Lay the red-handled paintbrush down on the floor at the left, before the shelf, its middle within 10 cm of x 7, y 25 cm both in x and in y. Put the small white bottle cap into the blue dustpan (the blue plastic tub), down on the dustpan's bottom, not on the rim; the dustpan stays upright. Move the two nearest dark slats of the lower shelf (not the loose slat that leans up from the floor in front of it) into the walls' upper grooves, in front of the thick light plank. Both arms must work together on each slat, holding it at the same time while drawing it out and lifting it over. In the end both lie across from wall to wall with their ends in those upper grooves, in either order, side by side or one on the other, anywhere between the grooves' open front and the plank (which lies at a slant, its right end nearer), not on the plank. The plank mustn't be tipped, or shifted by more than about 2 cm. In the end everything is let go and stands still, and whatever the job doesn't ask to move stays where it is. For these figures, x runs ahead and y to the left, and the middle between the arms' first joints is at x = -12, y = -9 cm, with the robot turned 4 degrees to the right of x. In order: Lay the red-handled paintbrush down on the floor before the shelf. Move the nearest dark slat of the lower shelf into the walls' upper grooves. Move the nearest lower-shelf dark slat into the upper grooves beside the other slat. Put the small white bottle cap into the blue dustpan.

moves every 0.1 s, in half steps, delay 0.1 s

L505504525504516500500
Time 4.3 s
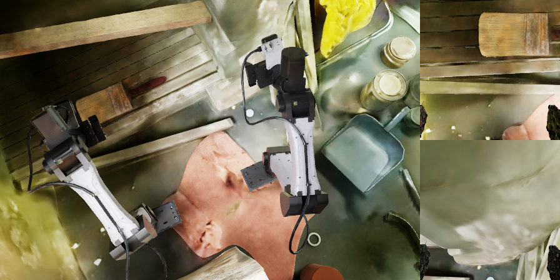C577 R533754370467558574592502540094 L409751315481587546591499541094

L510508550508532502500
L518520582510556503500
L527526604512574506500
L536542616511588506492
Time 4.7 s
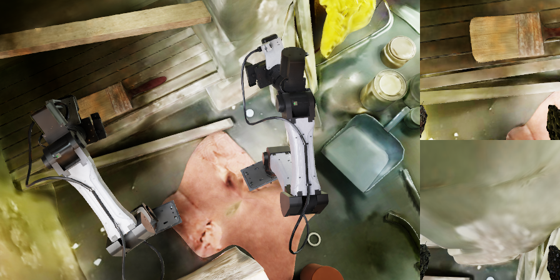C577 R533754370467558574592502540094 L410754321487587548596499528094

L546554619512594504492
L546548603512584502473
L546540585514574503477
L550532580522578505469
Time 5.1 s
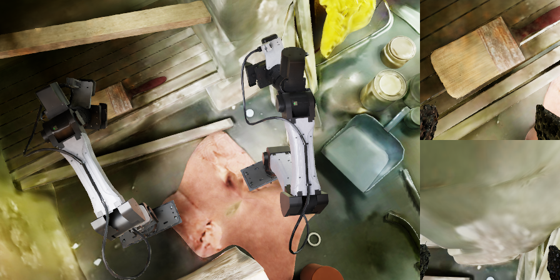C577 R533754370467558574592502540094 L415764336506587549599499489071

L559536585527586505481
L574556593529598504490
L584572598533606501500
L595582590535606498500
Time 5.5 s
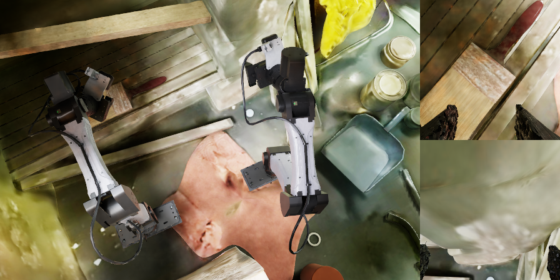C577 R533754370467558574592502540094 L423772347524584549587504451047

L600584581537602494500
L593574560533586493500
L582564545530572491500
L562542528522552489500
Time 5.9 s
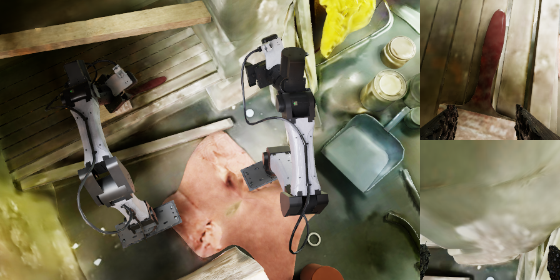C577 R533754370467558574592502540094 L435787358546578541556510418047

L547528518514534490500
L527506505506518492500
L515490497503508495500
L512490495501504494500
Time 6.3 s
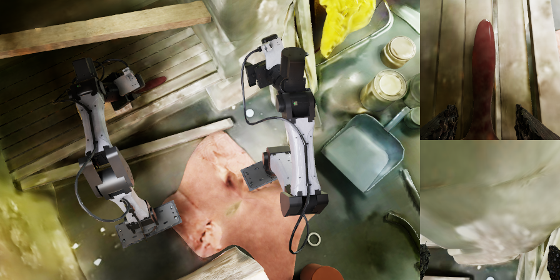C577 R533754370467558574592502540094 L440792360553576538543514411047

L512490495501504494500
L512490495501504494500
L512490495501504494500
L512490495501504494500
L512490495501504494500
L512490495499504493500
L511490497501504494500
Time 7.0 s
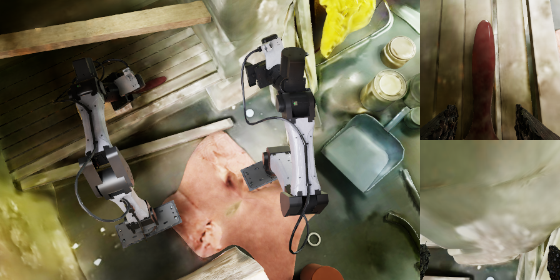C577 R533754370467558574592502540094 L440792360553576538543515411047

L508490497
L506492497
L506492497
L506492497
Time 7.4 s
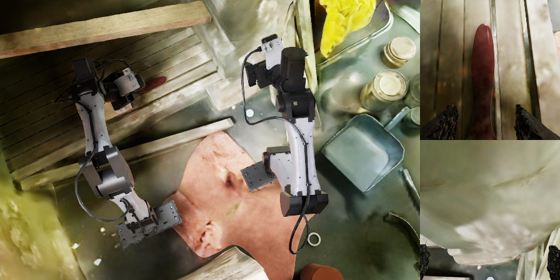C577 R533754370467558574592502540094 L440791360554575538542515411047

L506494497
L506494497
L504494497
L504494497
L504494497
L504494497
L504494497
L504494497
L504494497
L501494498
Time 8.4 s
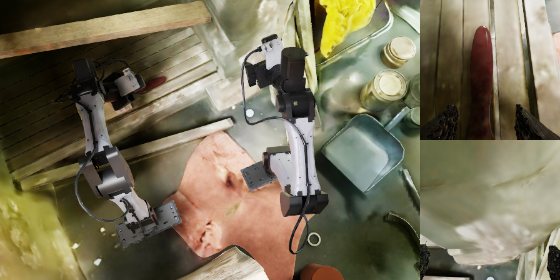C577 R533754370467558574592502540094 L441791360555574538542515410047

hold
hold
hold
hold
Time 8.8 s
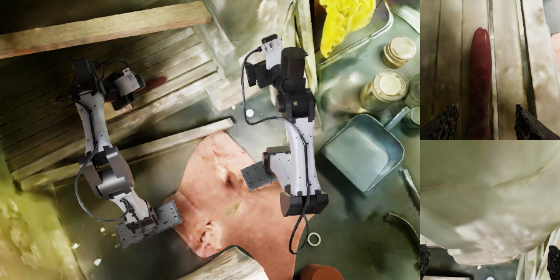C577 R533754370467558574592502540094 L441791360555574538542514410047

L497510510500498500500
L498520517499496502500
L496534525501494503500
L494546533502494505500
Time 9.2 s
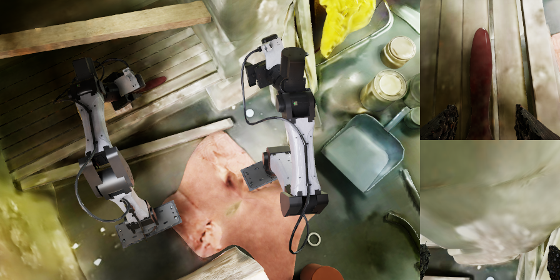C577 R533754370467558574592502540094 L441791360555574538542514410047

L496564534500494504500
L498580530496494503500
L497582519494494503500
L494576511492494503500
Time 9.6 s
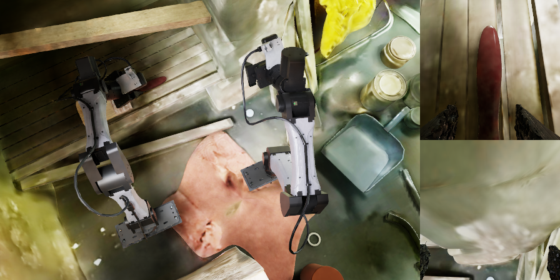C577 R533754370467558574592502540094 L442795363555574539542515411047

L495560506494494503500
L493550505495496504500
L496534503496496503500
L497522501499498502500
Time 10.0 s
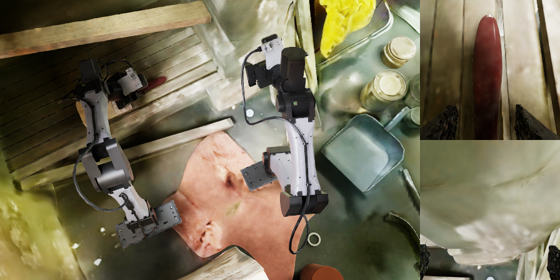C577 R533754370467558574592502540094 L442799364556574538543514411047

L497522501
L497522501
L497522501
L497522501
L497522501
L497520501
L496516503
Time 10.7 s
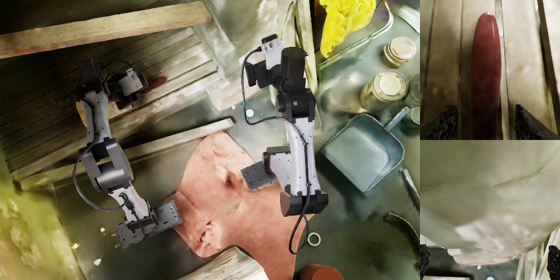C577 R533754370467558574592502540094 L442801363556574538543514411047

L496512503
L497510501
L497508501
L498508499
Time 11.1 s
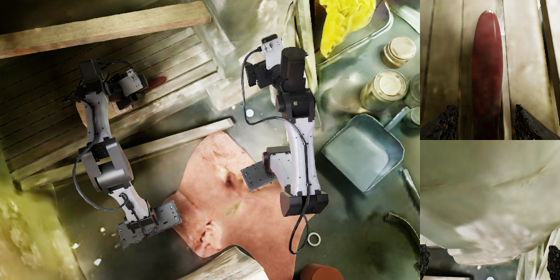C577 R533754370467558574592502540094 L442801364555574539543515411047

L498508499
L498508499
L498508499
L498508499
L498508499
L498508499
L498508499
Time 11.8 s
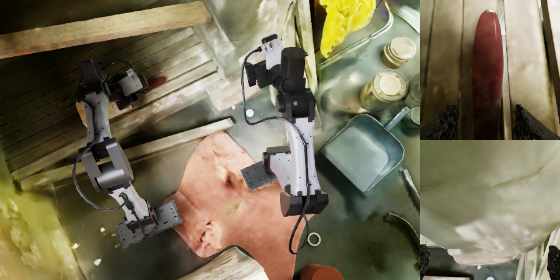C577 R533754370467558574592502540094 L441801364555574539543515411047

L498506499
hold
hold
hold
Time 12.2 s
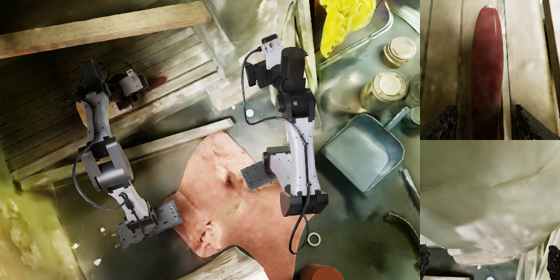C577 R533754370467558574592502540094 L441802364555574538543514411047

L500500500500500500460
L500500500500500500460
L500500500500500500474
L501500498498500499480
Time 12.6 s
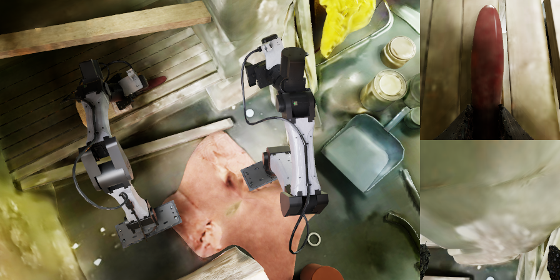C577 R533754370467558574592502540094 L441802364554574539544514411021

L501500498498500499480
L501500498498500499480
L505482487496500498490
L508464475493502496490
L512440464496502495490
L518418453497504492490
L525412418501506494490
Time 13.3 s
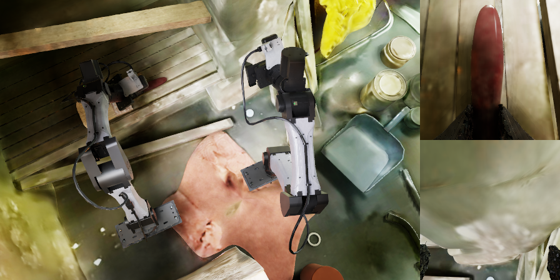C577 R533754370467558574592502540094 L442802362555575537544511411021

L529406389508508497490
L539420351511512497490
L542442333507512495490
L541462325505512494490
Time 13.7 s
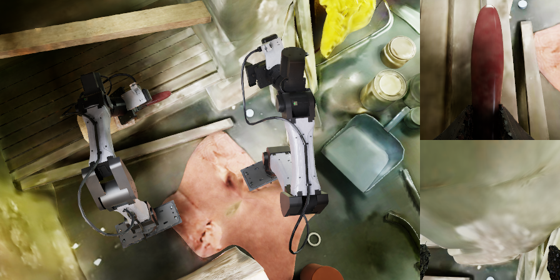C577 R533754370467558574592502540094 L446795345556575534541510409021

L544470325504512493490
L541478334509512496490
L536484345515510497490
L511520384525504504490
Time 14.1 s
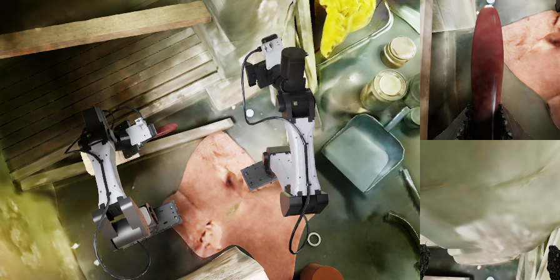C577 R533754370467558574592502540094 L451795319557576532539509408021

L491552418531498509490
L477590454525492508490
L463612485522490509490
L457608509523490512490
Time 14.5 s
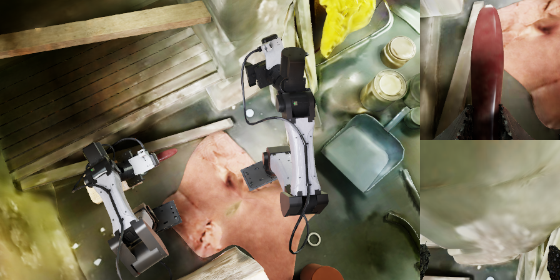C577 R533754370467558574592502540094 L450809302554575537544512411021

L451602520522490514490
L450590526522490518490
L448584527521490520490
L449580525519490519490
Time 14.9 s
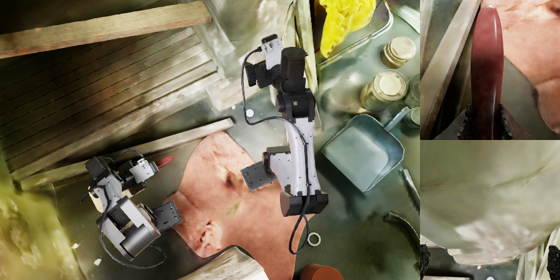C577 R533754370467558574592502540094 L447828300552575541551512415021

L447578524517490520490
L450574523517492520490
L450570522517492520490
L443566527518492521490
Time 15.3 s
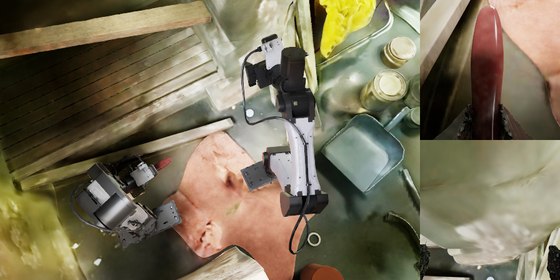C577 R533754370467558574592502540094 L444843299548576544556512418021

L436564532518492521490
L431564525516488517490
L428566517512484515490
L401564507508466511490
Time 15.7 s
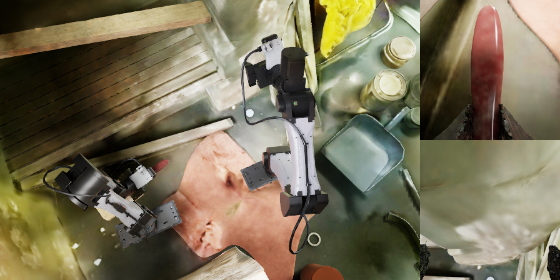C577 R533754370467558574592502540094 L440855299544576547562512422021

L386562497505454507490
L362552491507444508490
L353542489508442511490
L387540493506458510490
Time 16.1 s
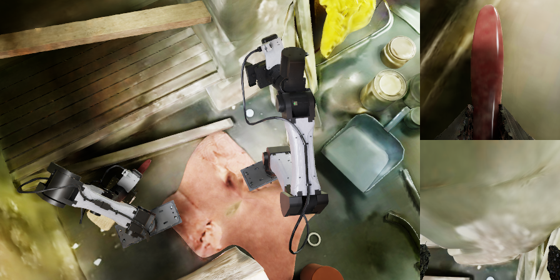C577 R533754370467558574592502540094 L423866298530576557580512442021

L423544496505474507490
L470540498504490502490
L489532499503496499490
L490518502
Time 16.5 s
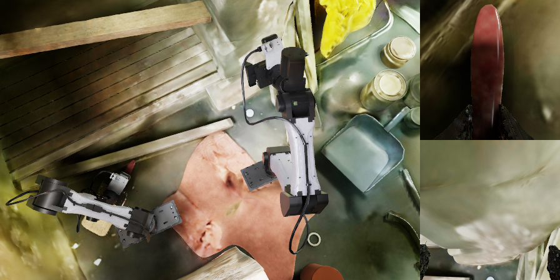C577 R533754370467558574592502540094 L413874297520576562588514454021

L487510502
L495502502502500501490
L504496502503502499490
L503498504
L501498503
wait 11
L499498502503500499525
L499498502503500499525
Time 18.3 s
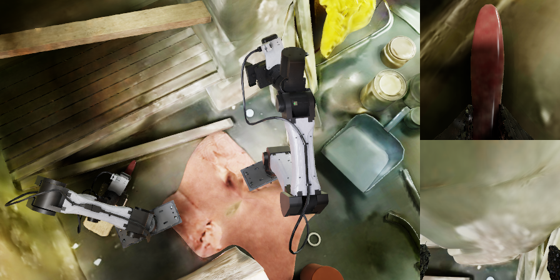C577 R533754370467558574592502540094 L413875297520575563588514455022

L501498503503502499521
L499496502
L499496502
L499496502
L499496502
R498516490497498494500 L510488498501500494500
R499532481493494487500 L521480495499502488500
R483552468490484484500 L522468489495502488500
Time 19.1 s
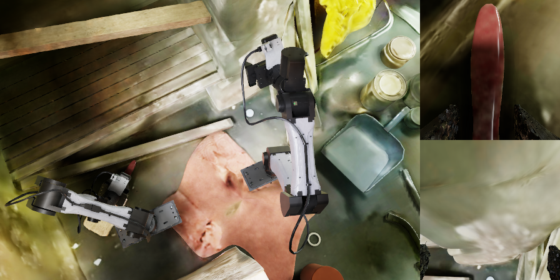C577 R533754370467559574592502540094 L414875297520575563588514455045

R470564457490476481500 L520456483491504491500
R447570454496464478500 L496442478491506500510
R433570456502456474500 L479440471488506505510
R424582456505448469500 L458446460486502513520
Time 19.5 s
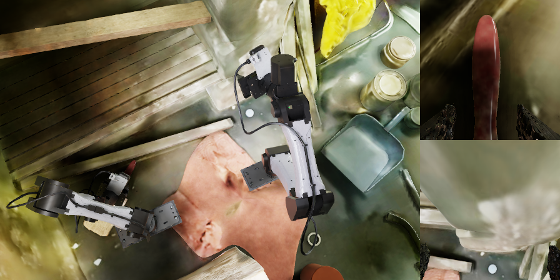C577 R526765364462566565585497553094 L413869296521576561587513453052

R419586460509444466500 L448452453485498517515
R410586464521438464500 L439450443484492521511
R403582470532432465500 L437444440484488523500
R390568481547432466483 L410422444491480538500
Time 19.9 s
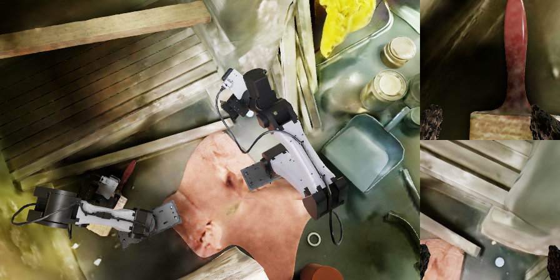C577 R511783353454574549560485579094 L402861290509581558587521456070

R382554493558432471483 L389406449498476551500
R380530505567442481487 L386384454509474561500
R384510514572452488495 L390372461515474566500
R391486520573462498500 L399354468521480576500
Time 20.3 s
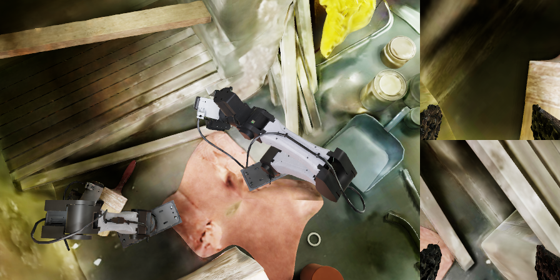C577 R493797346448574543521462590075 L385847282480580557584543468071

R394472521574468505500 L402340476525486583500
R405466523572478508500 L418326493527500591500
R411462519570482509500 L434314510527512595500
R422458516566488512500 L460312538526528597500
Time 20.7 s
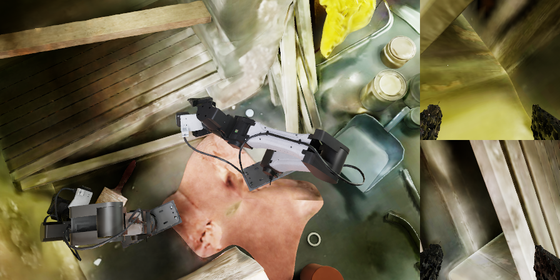C577 R478800344440561552500436577074 L372827277449561560564574479071

R429456515563492513500 L478312554522538600500
R442460512561498514500 L502342573519546589500
R450464510559502513500 L521372585516552578500
R463468510556508513500 L546422594512554554500
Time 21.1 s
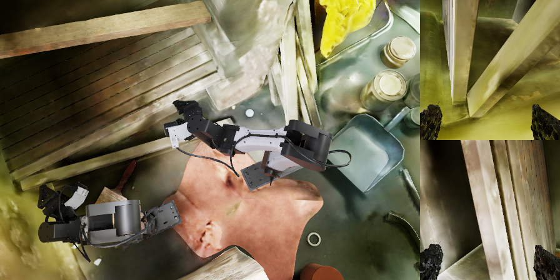C577 R468800344435546561494418556074 L369807285441532574527594481071

R474468511554512513500 L561462591510550537500
R488472514551516511500 L552498570504532518500
R497476514547518509500 L535510550502516510500
R487486516541512508500 L501494546503506515500
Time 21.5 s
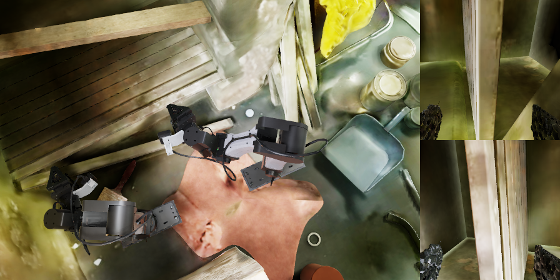C577 R464802344436532570493407536074 L377805298457523588513597481071

R476494517535504507500 L479482550507500517500
R464496531526500507500 L468478553507496517500
R455490542518498509500 L459470553509494518500
R452476549513500514500 L455464544510494519500
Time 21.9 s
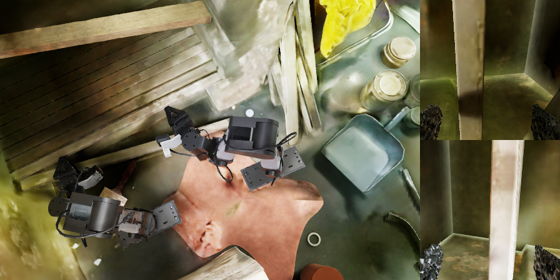C577 R461808346439524575489403522074 L380810307464523590514597481071

R454474548510500514500 L458466537509494518500
R464480531508498511500 L465468524508492515500
R473486522504496509500 L473466517508494515500
R486490510503498506500 L482470509507496513500
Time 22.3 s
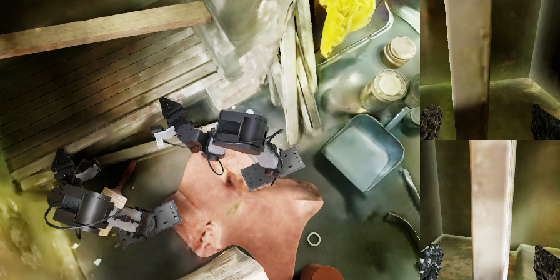C577 R457807353440520578492402519074 L378810313464522591513597482071

R495492506502502505500 L489472503505498512500
R496492503 L490474502505498512500
R495492502 L490474502505498512500
R494492503 L490474502505498512500
R494492503 L490474502505498512500
R494494503 L490474502505498512500
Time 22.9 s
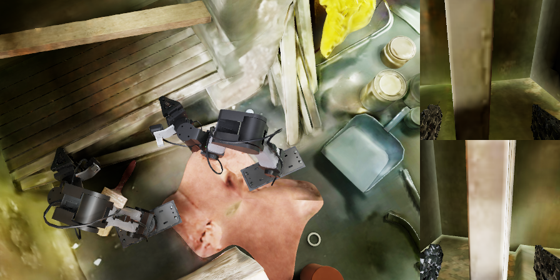C577 R457807354440519578493402519074 L378810313464521591513598482071

R494492503 L492476503504498509500
R494492503 L492480503503498508500
R494492503 L495486502
R495492502 L495486502
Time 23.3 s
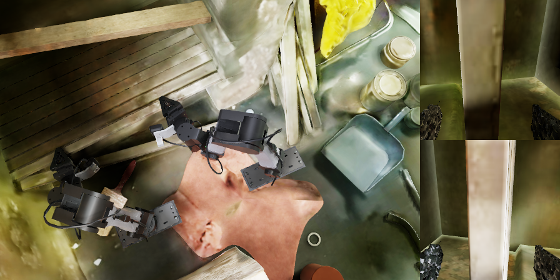C577 R457807354440519578493402519074 L377808313463519591510598483071

R494494503 L495486502
R494492503 L495486502
R494492503 L495486502
R494494503 L495488502
R494494503 L495486502
R494494503 L495486502
R494492503 L495488502
R494492503 L495488502
R500486500502502505472 L501490498501498503474
R508480497503502508472 L508492497500498500474
R504486500502502505486 L504488500501498503485
R502494501501500503500 L500484500
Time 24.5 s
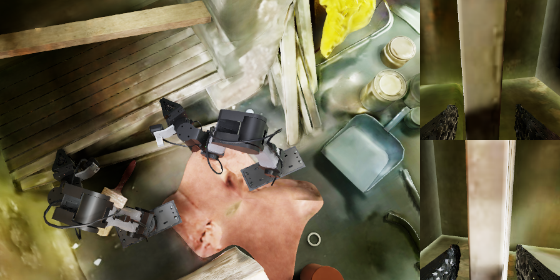C577 R457807354440519578493402519046 L377808313463519591510598483046

R499492502501500503460 L497484501502500505460
R499492502501500503460 L497484501502498505460
R500492500501500503477 L497488501501498503475
R500496500499500502481 L498494499499498502480
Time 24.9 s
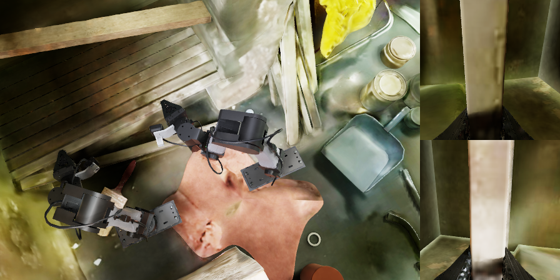C577 R457806354440519578493402518021 L377807313463518591509598484021

R500496500498500504481 L498492499499498502480
R500496500498500504481 L498492499499498502480
R513496500499508502490 L509492500500504500490
R525496500500514500490 L519490499500510500490
R541498490498522499490 L523488494501516498490
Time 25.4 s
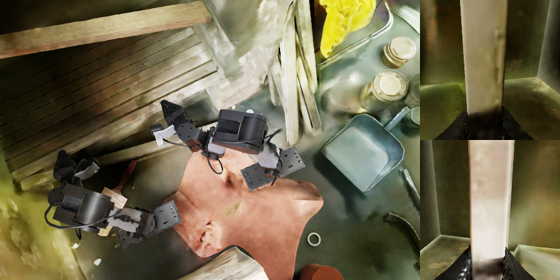C577 R457806354440519578493402518021 L377807313463518591509598484021

R556500479497528496490 L527486492499520497490
R561498457496528498490 L535488485499522497490
R561494444496528498490 L539490477498522495490
R556492453496516500490 L535486485498512499490
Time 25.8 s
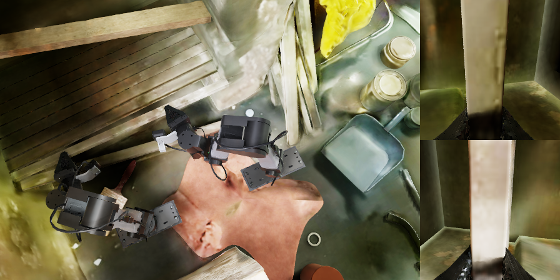C577 R461806348445520581493402519021 L380807311468520593510598482021

R550486465495504502490 L531480493499500502490
R558498492497498494490 L546496506496496491490
R565510505498498486490 L556508513495496484490
R552488513501502485490 L543486518496498482490
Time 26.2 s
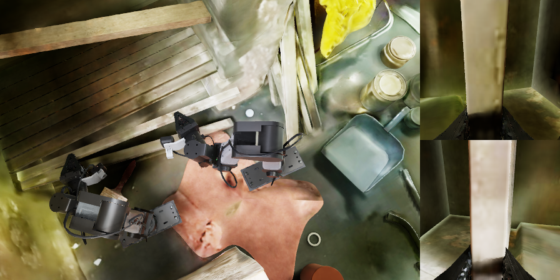C577 R470805343449521583493402521021 L387806311472521594510598481021

R535464516505504482490 L527466514499498479490
R521430511509504482490 L517426511506502480490
R518408509514506482490 L519402512510508480490
R510380507517506484490 L510372512513508484490
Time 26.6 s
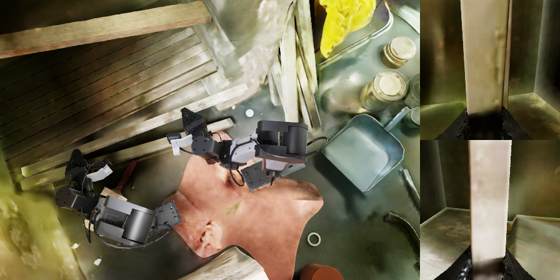C577 R475798345450521584493402521021 L391799313473521594510598481021

R505364507518506487490 L505352512515508488490
R504354505519506490490 L505342512516508490490
R507352504518506491490 L505340512517508493490
R508352502518506491490 L503344511515508492490
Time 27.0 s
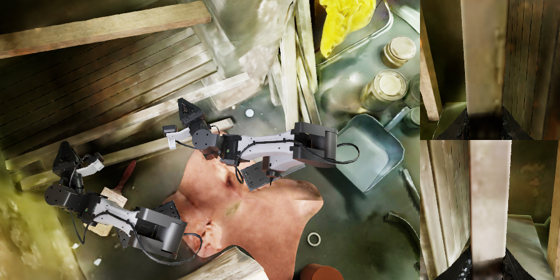C577 R474775346450514585496401513021 L390776314473513595507599488021

R508348502519506494490 L499346511515506492490
R504346502518508500490 L497330505518508505490
R499342502517508507490 L496316503521508516490
R465374493512502511490 L469356499517506515490
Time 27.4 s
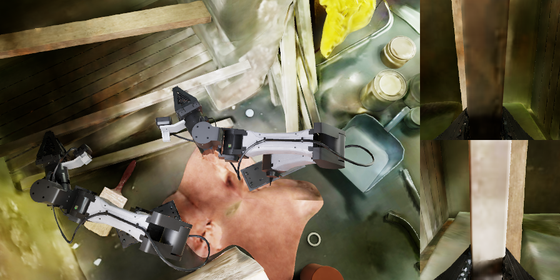C577 R472751346451505587499400506021 L387752316475505597503600496021

R434408484507494513490 L442400499510504514490
R412452495503486511490 L419448505506492510490
R409470506503480511490 L413464511506482510490
R423472530505474512490 L433464521506478510490
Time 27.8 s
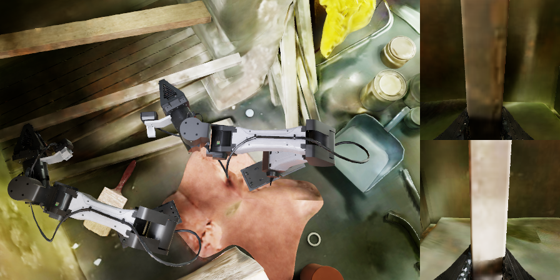C577 R463741346452502588501400502021 L378742318477501597502600499021

R429468546505470512490 L441460526508472511490
R438462558507470513490 L453464534509472509490
R443460563507472513490 L457468534507472508490
R451478556508476511490 L465476529507476508490
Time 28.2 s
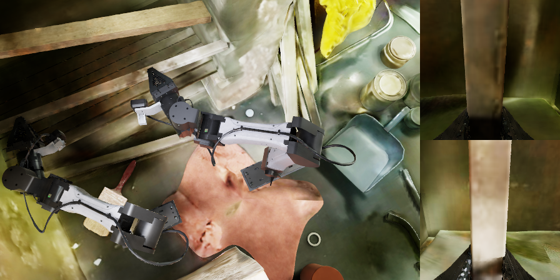C577 R455743357447503585500400503021 L372745324471502596503600499021

R462494548506482510490 L472482524509482509490
R474500525507488508490 L477490513507486508490
R482504509506492505490 L485498503506490505490
R486508502503492504490 L488502496504490505490
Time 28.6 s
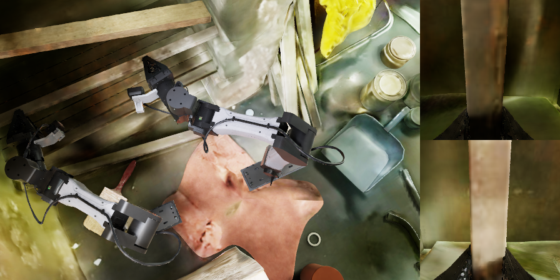C577 R452745365444501583501400502021 L370746329468501595501600500021

R489512499502492501490 L488506496504490502490
R492504498501494503490 L494500495501494503490
R497498496499498502490 L498494495
R497498496 L498494495
